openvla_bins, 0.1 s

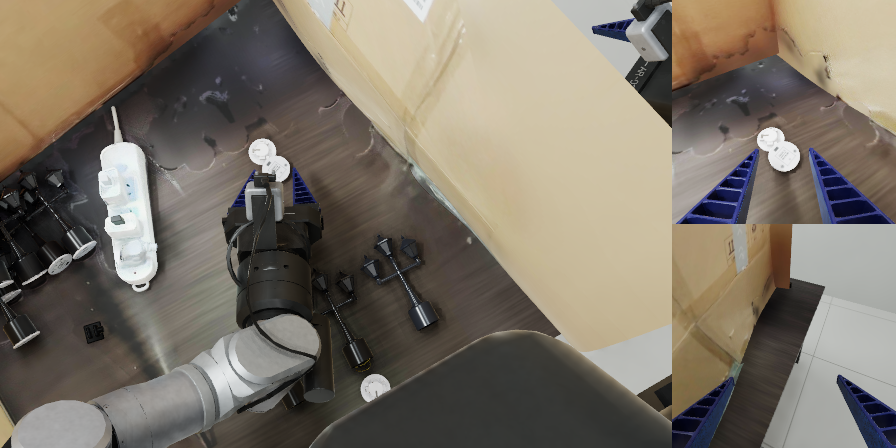R 267 -178 844, -66 -35 66, 59 -79 18, 103. L -82 -65 1006, -5 -81 59, 100 -5 1, 51. Camera 1013, 0 -23 -97

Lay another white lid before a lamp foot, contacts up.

128 128 128 128 128 128 255 128 129 130 128 128 128 127
